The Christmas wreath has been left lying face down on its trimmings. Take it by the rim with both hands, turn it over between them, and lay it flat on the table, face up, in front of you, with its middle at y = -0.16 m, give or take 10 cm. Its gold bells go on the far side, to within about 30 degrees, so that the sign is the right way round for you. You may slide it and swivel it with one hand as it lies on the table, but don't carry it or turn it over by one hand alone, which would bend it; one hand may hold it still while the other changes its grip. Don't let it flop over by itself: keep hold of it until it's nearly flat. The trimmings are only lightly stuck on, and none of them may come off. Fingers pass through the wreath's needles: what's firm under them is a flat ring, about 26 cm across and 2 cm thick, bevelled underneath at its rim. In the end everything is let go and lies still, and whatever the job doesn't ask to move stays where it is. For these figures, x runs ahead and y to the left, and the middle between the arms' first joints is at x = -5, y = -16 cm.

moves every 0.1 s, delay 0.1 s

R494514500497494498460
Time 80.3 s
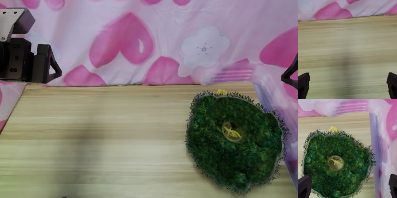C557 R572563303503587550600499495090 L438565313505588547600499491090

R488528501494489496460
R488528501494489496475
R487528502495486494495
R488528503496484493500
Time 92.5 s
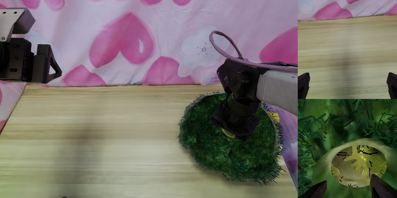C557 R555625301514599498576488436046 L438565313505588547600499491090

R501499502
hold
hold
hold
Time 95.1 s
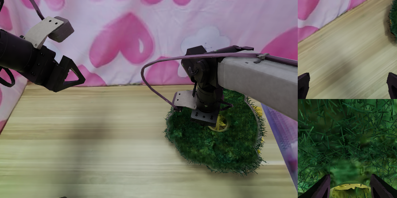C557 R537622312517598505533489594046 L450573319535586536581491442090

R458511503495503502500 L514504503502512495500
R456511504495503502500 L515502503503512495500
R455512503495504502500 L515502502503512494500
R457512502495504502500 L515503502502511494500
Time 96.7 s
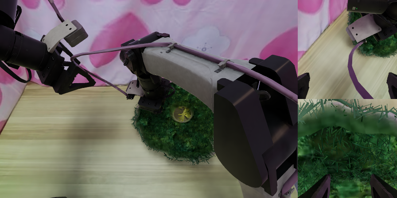C557 R503623323515599507535488593046 L457576322553580529559490420090

R513511486494501500500 L510500499501506495500
R514511486494501500500 L510501499501506495500
R511511487494501499500 L509501499500505496500
R508512489494501499500 L508501499500504496500
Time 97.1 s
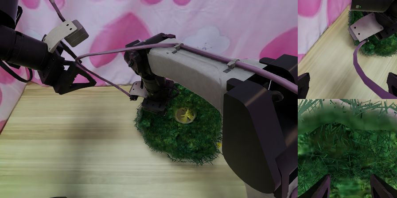C557 R505623322515599506535489593046 L458576322554579529557491418090

R505512489494500499500 L508501499500503496500
R504511489494500500500 L508501499500503496500
R504511489494500500500 L507501499499502497500
R505511489494500499500 L505500499
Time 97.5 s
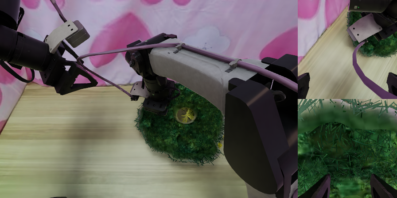C557 R506623322514599506535489593046 L459576322556578528555490417090

R505511490494501499500 L502500499
R504510491495501499500
R504510491495500498500
R504510492495500498500
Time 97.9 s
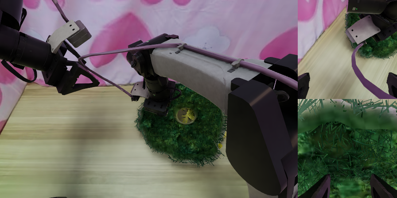C557 R506623321513599505536490593046 L460576322558577527554489416090

R504510493495500498500
R504510493495500498500
R504509493495500498500
R504509493496500497500
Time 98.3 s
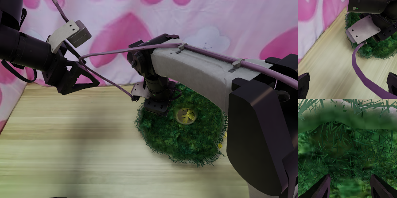C557 R506623321513599505536491593046 L460576322558577527554489416090

R504509493496500497500
R504509493496500497500
R504509493496500497500
R504509493496500497500
R504510493496500497500
R504498494496500497500
R504486495496500497500
R511480494496500497500
R515476497497500498500
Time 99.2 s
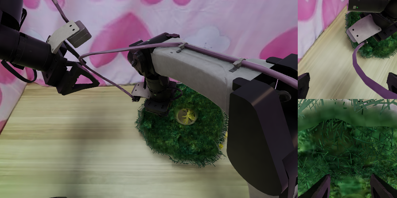C557 R507622320514599502536493593046 L460576321558577526554488416090

R518480498
R517481499
R514482499503500502500
R511483498504500502500
